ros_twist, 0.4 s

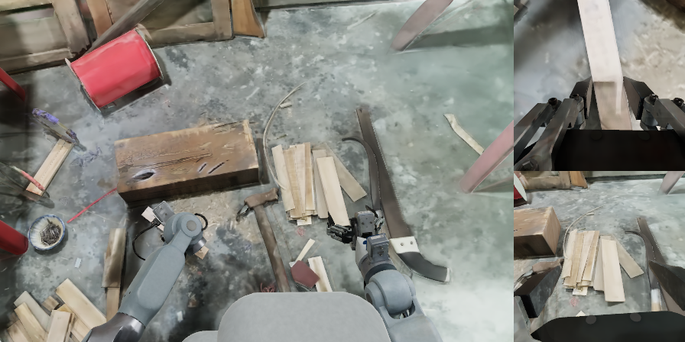R 422 -209 246, 81 14 -57, 17 -99 0, 101. L 423 282 29, 24 24 -94, 69 -73 -1, 37. Camera 51 42 1441, 37 -1 -93, -1 -100 1

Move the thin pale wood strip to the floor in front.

right_twist: {linear: {x: 0.000, y: 0.000, z: 0.000}, angular: {x: 0.00, y: 0.00, z: 0.00}}
right_gripper: {position: 0.101}
left_twist: {linear: {x: 0.000, y: -0.001, z: -0.035}, angular: {x: 0.00, y: 0.00, z: 0.00}}
left_gripper: {position: 0.000}
